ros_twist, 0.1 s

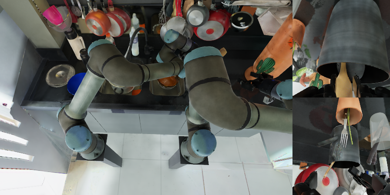R 353 -556 263, 77 40 -50, -47 89 -1, 87. L 559 -394 200, 9 -82 -57, 98 19 -11, 30. Camera -175 -47 972, 47 3 -88, 4 -100 -2

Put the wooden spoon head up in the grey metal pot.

right_twist: {linear: {x: 0.000, y: 0.000, z: 0.000}, angular: {x: 0.00, y: 0.00, z: 0.00}}
right_gripper: {position: 0.088}
left_twist: {linear: {x: -0.065, y: 0.220, z: 0.112}, angular: {x: 0.00, y: 0.00, z: 0.00}}
left_gripper: {position: 0.067}
